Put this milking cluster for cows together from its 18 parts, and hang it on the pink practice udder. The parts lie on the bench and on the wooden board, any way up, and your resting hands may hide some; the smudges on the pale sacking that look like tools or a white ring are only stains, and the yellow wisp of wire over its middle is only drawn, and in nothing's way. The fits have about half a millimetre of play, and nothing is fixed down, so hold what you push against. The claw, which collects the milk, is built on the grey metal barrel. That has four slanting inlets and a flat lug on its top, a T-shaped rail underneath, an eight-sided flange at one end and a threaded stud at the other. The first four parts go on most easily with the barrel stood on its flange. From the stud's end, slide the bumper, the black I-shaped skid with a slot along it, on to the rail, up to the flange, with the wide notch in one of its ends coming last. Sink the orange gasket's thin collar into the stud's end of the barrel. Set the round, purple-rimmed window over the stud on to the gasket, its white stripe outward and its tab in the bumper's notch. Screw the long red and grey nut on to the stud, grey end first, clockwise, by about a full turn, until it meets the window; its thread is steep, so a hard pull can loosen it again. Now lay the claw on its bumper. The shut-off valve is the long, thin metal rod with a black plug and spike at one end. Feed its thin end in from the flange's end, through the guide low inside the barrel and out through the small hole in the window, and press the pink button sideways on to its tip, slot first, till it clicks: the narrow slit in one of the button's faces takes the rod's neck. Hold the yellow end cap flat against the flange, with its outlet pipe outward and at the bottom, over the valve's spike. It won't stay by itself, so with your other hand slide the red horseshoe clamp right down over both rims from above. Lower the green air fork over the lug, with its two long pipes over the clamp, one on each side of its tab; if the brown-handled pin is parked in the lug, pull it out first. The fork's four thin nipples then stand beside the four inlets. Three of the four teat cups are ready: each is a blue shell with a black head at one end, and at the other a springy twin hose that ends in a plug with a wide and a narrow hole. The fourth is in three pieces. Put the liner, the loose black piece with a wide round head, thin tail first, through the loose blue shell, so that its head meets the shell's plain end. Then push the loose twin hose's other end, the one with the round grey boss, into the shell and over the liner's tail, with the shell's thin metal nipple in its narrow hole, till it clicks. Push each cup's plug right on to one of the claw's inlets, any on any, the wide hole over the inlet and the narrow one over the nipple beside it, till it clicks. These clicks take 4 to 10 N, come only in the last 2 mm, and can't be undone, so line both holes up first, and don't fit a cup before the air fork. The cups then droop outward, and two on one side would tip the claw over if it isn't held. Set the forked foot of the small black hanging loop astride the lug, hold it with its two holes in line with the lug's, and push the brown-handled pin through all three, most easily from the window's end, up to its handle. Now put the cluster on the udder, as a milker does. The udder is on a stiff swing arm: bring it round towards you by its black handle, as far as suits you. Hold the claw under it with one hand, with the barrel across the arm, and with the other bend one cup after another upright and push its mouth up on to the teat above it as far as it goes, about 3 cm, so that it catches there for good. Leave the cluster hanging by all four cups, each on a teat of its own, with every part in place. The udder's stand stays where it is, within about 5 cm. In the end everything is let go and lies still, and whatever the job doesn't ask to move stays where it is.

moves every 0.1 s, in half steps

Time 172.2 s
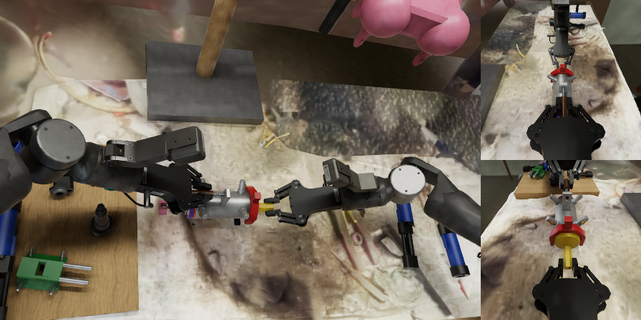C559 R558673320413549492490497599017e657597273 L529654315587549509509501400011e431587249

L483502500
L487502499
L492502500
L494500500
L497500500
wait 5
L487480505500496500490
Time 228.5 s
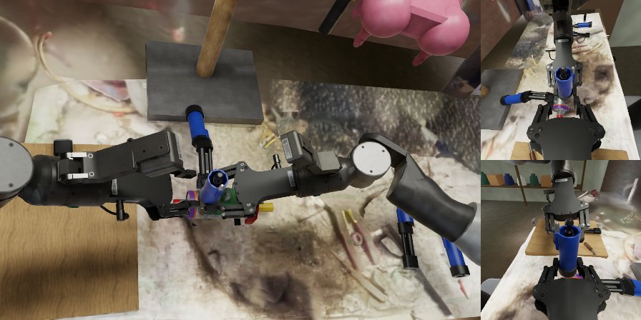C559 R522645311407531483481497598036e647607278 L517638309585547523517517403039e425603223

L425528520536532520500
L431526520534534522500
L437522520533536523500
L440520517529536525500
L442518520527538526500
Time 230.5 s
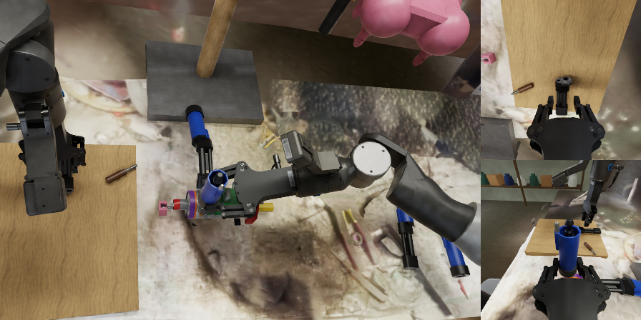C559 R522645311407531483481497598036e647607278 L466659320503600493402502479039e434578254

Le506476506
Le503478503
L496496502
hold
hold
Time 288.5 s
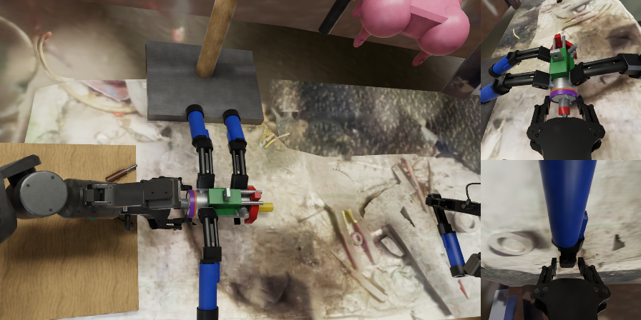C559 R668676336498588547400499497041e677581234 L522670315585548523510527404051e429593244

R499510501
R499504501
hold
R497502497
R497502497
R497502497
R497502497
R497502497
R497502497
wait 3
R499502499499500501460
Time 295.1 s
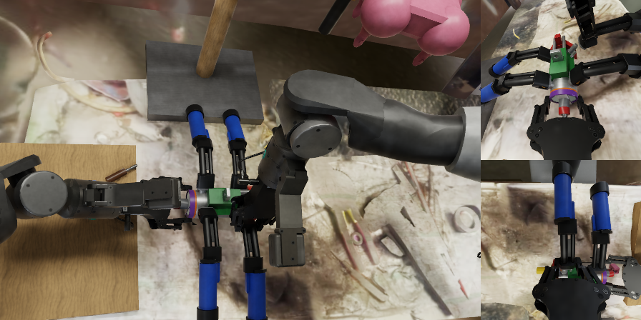C559 R544657303500598478401498490031e612561296 L522669315585548523510527404051e429593244

R499498507e483474495
R500504508e479468493
R505510513
R502512513
R499512510
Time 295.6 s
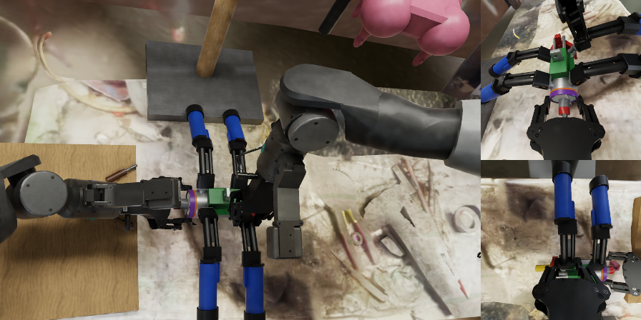C559 R543658306500597478401498490031e609558296 L522670315585548523510527404051e429593244

R500512508e482488496
R500508506e482482496
hold
hold
hold
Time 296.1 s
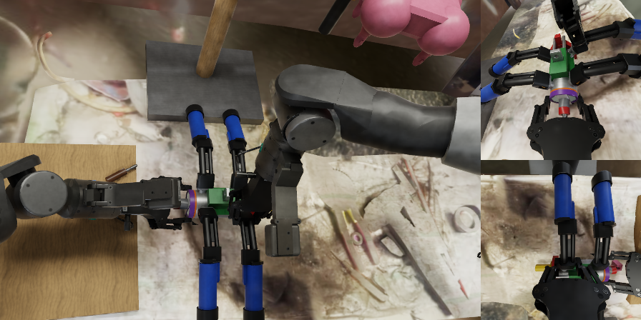C559 R543659307500598478401498490031e607557295 L522670315584548523510527404051e429593244

hold
hold
hold
R497504503
R497506506
R499510510
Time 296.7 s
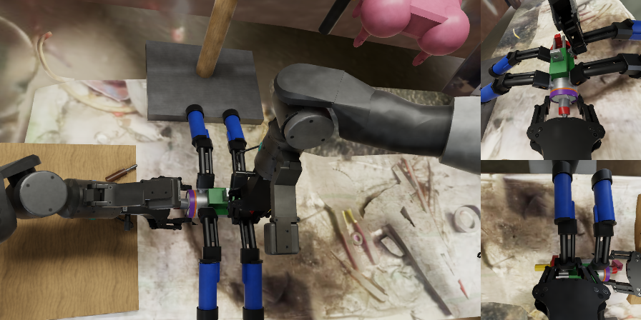C559 R543659307500597478401498490031e606557295 L522670315584548523510527404051e429593244

R497510511
R497510511
R499510510503500500490
R497508509
R499506507
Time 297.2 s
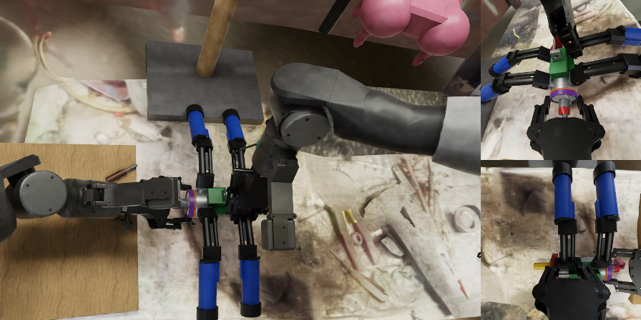C559 R543661309500598478401498490031e605558296 L522670315584548523510527404051e429593244

R499506507
R500506506
R500506506 L503500497
R500506506 L503500497
R500504506
R500504506 L503500497
R500506506 L503500497
R500506506 L503500497
R500504506 L503500497
R502504504 L503500497
R502504504 L503500497
R500506506 L503500497
R500506506 L503500497
R502504504 L503500497
R502504504 L503500497
R500504503501500501514 L503500497
R500502500500500500512 L503500497
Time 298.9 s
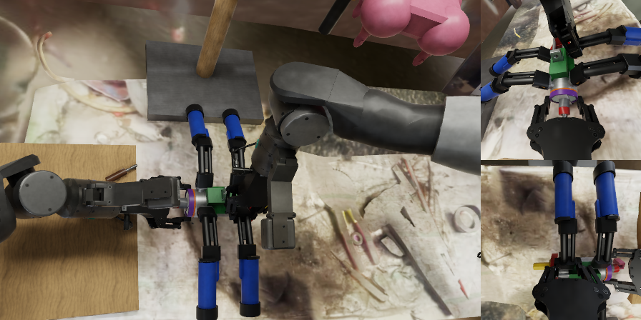C559 R542661310500598478401497489036e605559296 L522670315584549523510527404051e429593244

R500500500500500500510 L503500497
hold
hold
R503502500
R503502500
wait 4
L500500500500500500514
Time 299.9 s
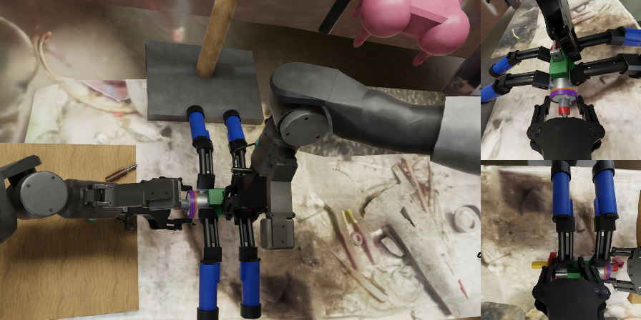C559 R542661310500598478401497489041e605559296 L522670315585548523510527404052e430593244

L500500500500500500512
L500502500500500500510
L499504499
hold
L497504500
L497504500
L497504500
L499504499
L499504499
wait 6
R500486503 L489496497
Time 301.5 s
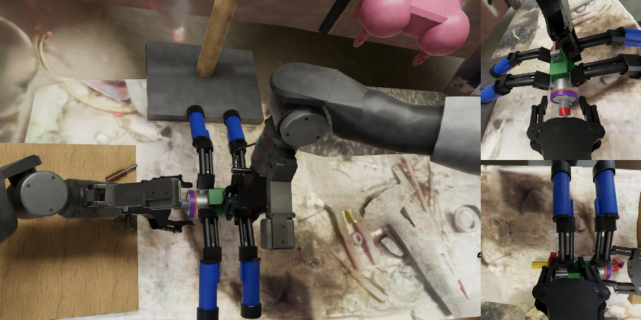C559 R542661310500598478401498489041e606558296 L522669315585548522510527404062e429593244

R500474506 L480490495
R517460508501502501500 L463480495500496500500
R536452509503504500500 L453476494499494499500
R578460503507510498500 L425482503490478496500
R609472496510512498500 L405488512483460492500
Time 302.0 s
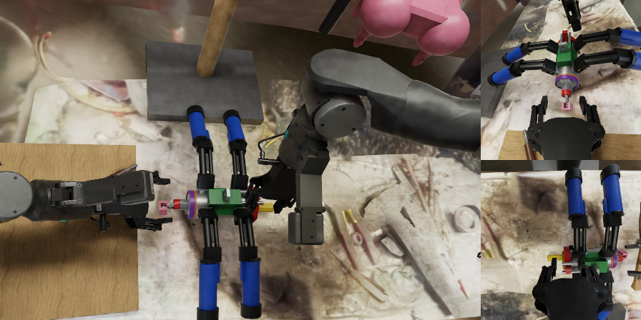C559 R553653311500598482400499494041e616552292 L510665315583548529521522405062e425590236

R629480493510514498500 L393494514480454492500
R626480490511514500500 L394496512480454492500
R624484489511514500500 L405496512481458493500
R624486489510512498500e626522432 L420496509484464493500
R624488489510514498500e626542424 L439494508489472495500
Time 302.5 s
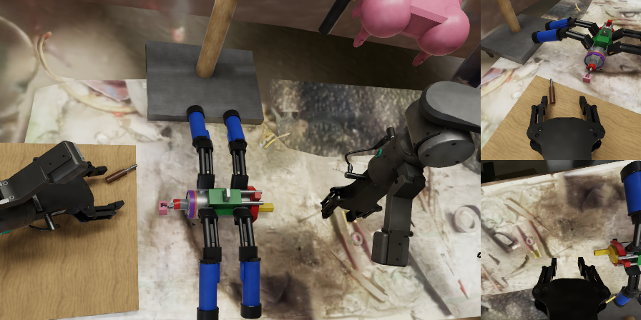C559 R583649310501600491400501504041e644549279 L488665318573549549553505415062e421586222

R620490487510514501500 L449496507491478497500
R621494489510514501500 L469494506494486497500
R623498490511514500500 L482494505499492499500
R623502490511514500500e584594389 L492496503
R621504489510514501500e568604388 L496496502
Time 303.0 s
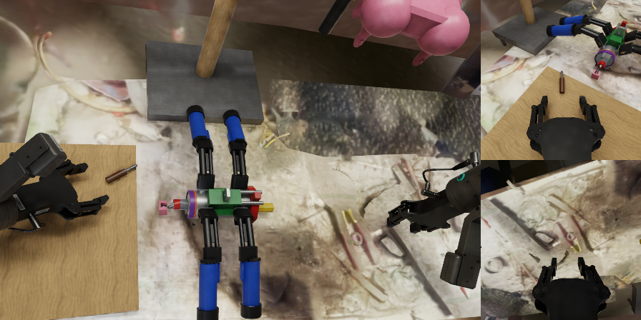C559 R616648308502600501401502516041e670564254 L481664319568550554562500422062e421585219

R616514495507514501500 L499496501
R564510500504508501500
R518502501
L499498501
hold
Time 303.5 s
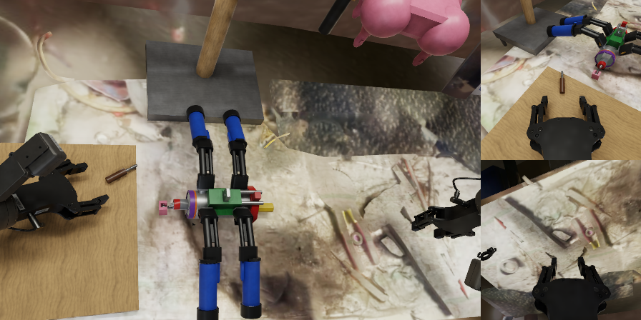C559 R631649307502600505402501522041e676575241 L481664319567550554562501422062e421585218

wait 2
R510512515506502506500
R519524532510506513500
R549534536513512515500
R571538532514516514500
R592538519514518511500
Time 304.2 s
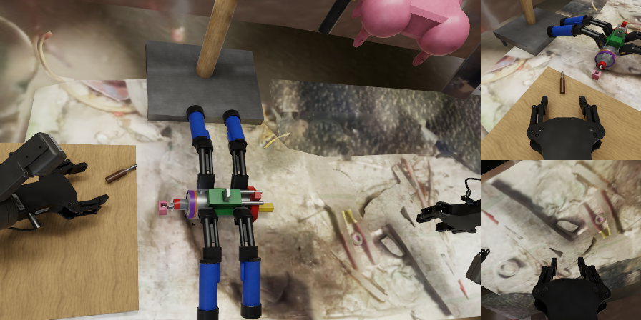C559 R639656314494599514404490527041e677585234 L481664319567550554562501422062e421585218

R609532508513518504500e500536436
R617526493508518500500e499508441
R625522479506514494500
R624518469503514491500
R615510466503512491500e495502453
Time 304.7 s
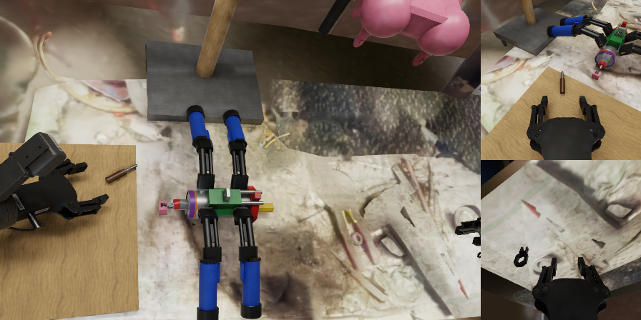C559 R671662311499597523408490538041e675593218 L481664319567550554563501422062e421585218

R603502468503510491500e498488462
R593500464500508489500
R569496472500506492500
R553494479500506494500e500482483
R535494489e503472491
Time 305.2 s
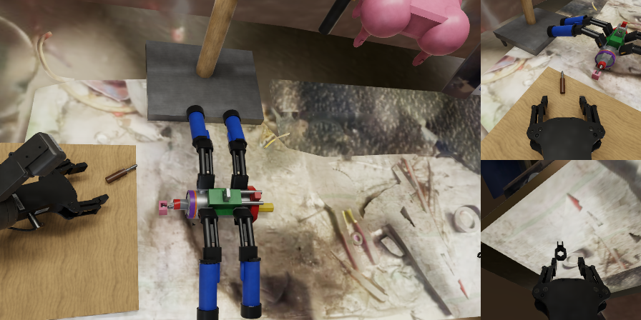C559 R688662304506597523410495543041e675592212 L481664319567550554563501422062e421585218

R524498490
R510498496
R504500498
hold
hold
R501508501
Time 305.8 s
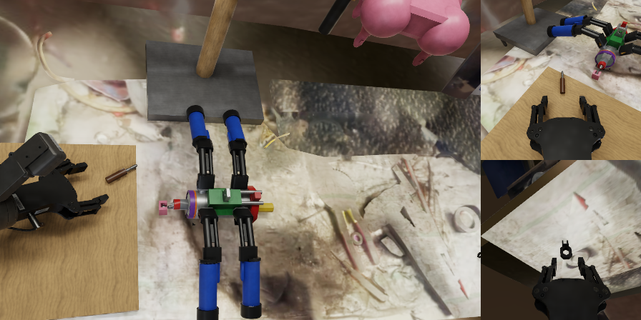C559 R691662303507597523410496544041e675590211 L481664319567550554563501422062e421585218

R503516503
R504524507
R504530510499500499500e508470521
R503532508e509464522
R504532504
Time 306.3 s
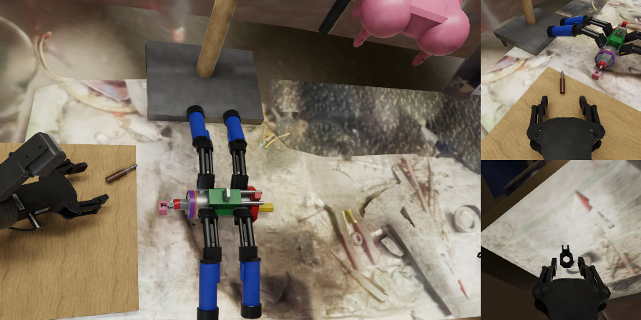C559 R692668305508597523410497544041e676586214 L481664319567550554563501422062e421585218

R504526504
R502520504
R503514503
R501508501e502484510
Re502484507
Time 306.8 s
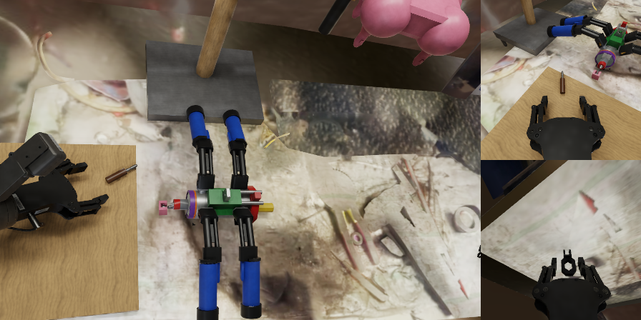C559 R692672305508597522410497544041e676584216 L481664319567550554563501422062e421585218

hold
hold
R499500504
hold
hold
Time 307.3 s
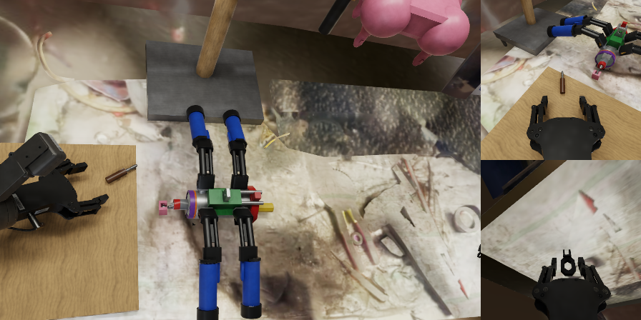C559 R692672305508597522410497544041e676583217 L481664319567550554563501422062e421585218

hold
hold
R500500500500500500460
R500500500500500500460
R500500500500500500471
R500500500499500501475
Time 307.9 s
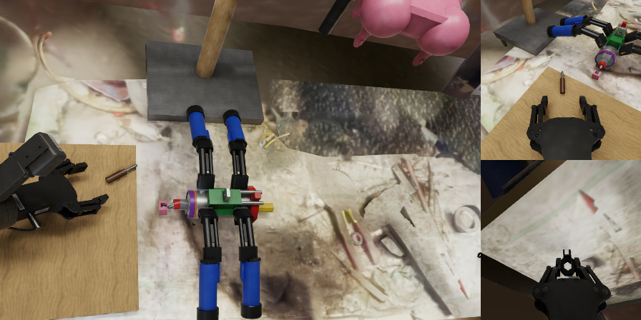C559 R692672305508597522410497544026e676583217 L481664319567550554563501422062e421585218

R500500500500500500475
R499500499500500500475
hold
hold
hold
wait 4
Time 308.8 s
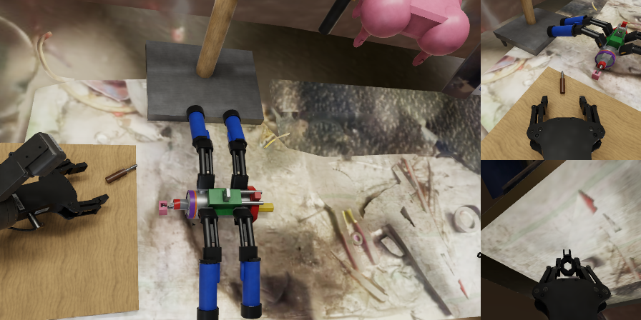C559 R692672305508597522410497544026e676583217 L481664319567550554563501422062e421585219

L506502506499500499465
L510506510499500499465
L519512515500500500476
L523516519500500500493
L526516519
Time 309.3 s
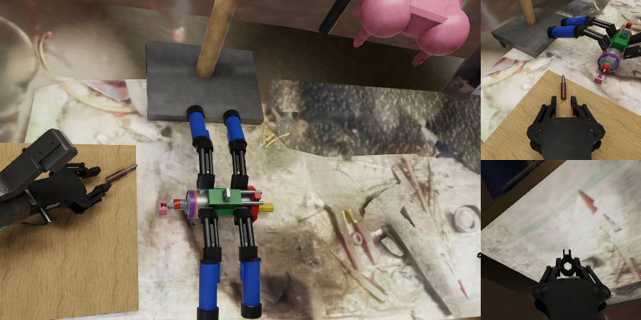C559 R692672305508597522410497544026e676583217 L484666322567550555563500422027e421587223

L524516518
L520514514
L517512511
L510510507
L507506504
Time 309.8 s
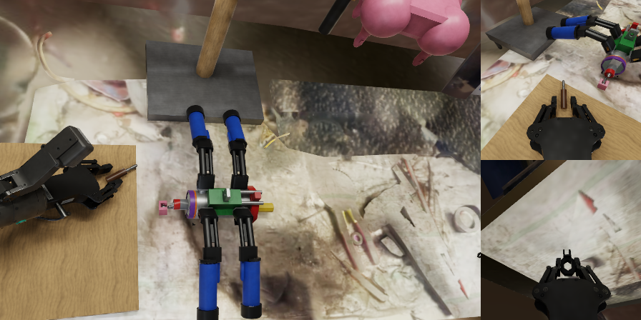C559 R692672305508597522410497544026e676583217 L488668325568550554563500422027e422588227

L501504501
hold
hold
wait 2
L503502500500500500474
L503502500500500500474
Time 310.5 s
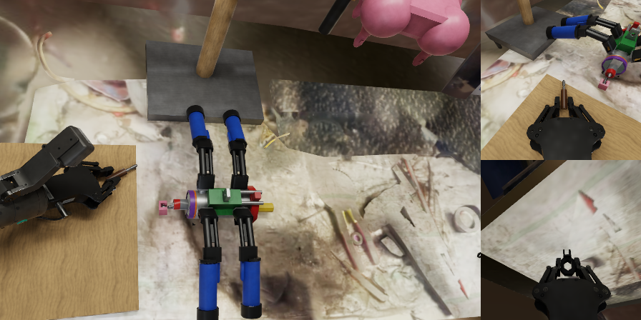C559 R692672305508597522410497544026e676583217 L488669326568550555563500422013e423588228

L500500500500500500485
L500500500500500500490
L500500500500500500490
L500500500500500500490
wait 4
R500490500 L500490500
R500478500 L500480500
R502462504 L500462500
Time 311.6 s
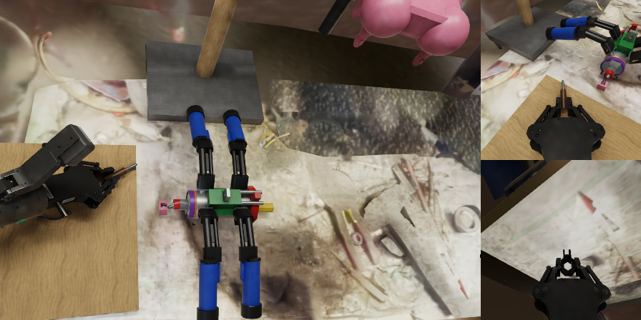C559 R692669305507597521410497544026e676583217 L488667325568550554563500422011e422588227

R499452507 L500450503
R463456533504494501490 L525434494501512499490
R428464558509490503490e505478530 L551424485501526499490
R398474574509486503490e507476545 L583432477503542500490
R394486567507486501490 L604448472504552501490
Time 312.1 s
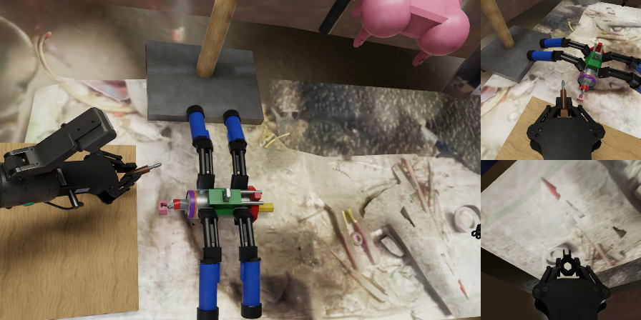C559 R677661316504596526408494538026e677581222 L501653320578550537544499410011e422585228

R385488565507486504490 L604476472504550501490
R384486561506486503490 L587496475503542500490
R381484555506486503490 L566512480501534501490
R378484552506486503490 L552518486501526501490e521524545
R378482546506488503490 L531516491500516500490e515522528
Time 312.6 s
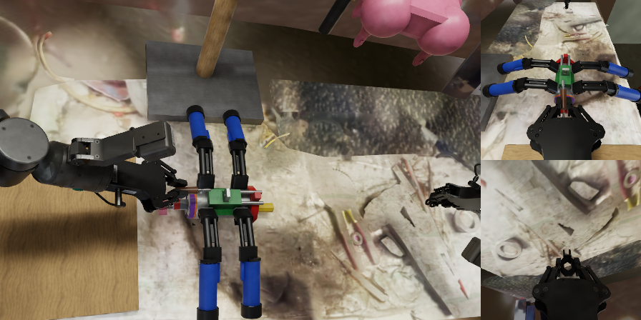C559 R648658329498595530404490528026e676580237 L519653314586550512513501401011e427587242

R375480544506488503490 L520510494500508500490
R373480537506486503490 L508506500
R372480532503486503490 L503502500
R372478527503488503490e472516578
R372478524504488501490e466522579
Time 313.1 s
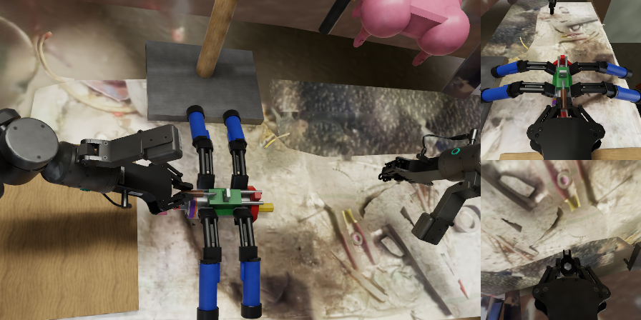C559 R617653338494594533402487517026e670581256 L521654314586550510511501401011e428589243

R367482514501488501490
R366482510501488501490
R367480506501486501490
R371480501500486500490
R371480496500488500490
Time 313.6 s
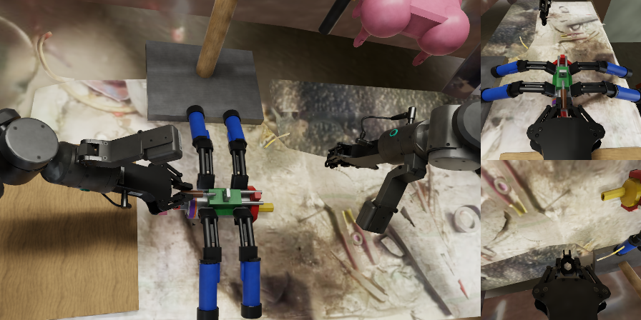C559 R583649338490594532401487507026e657582276 L521654314586550510511501401011e428589243

R371480490500490500490
R372482480500488497490
R374482476498488496490e407470566
R378486463497488494490e399462559
R385488459498488490490
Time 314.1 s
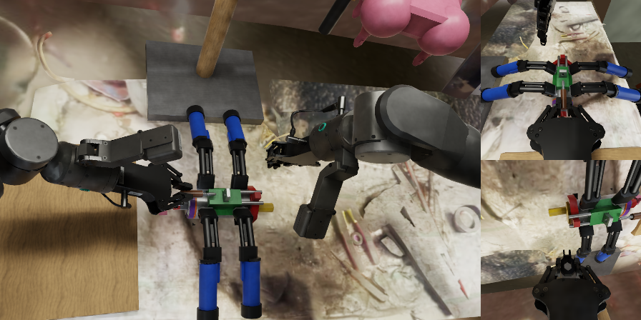C559 R552645331490595528400491497026e635578292 L521654314586550510511501401011e428589243

R401494450500488489490
R415494449498490490490
R444496457498494490490e427446513
R458498466501496490490e439452506
R477500481503496494490
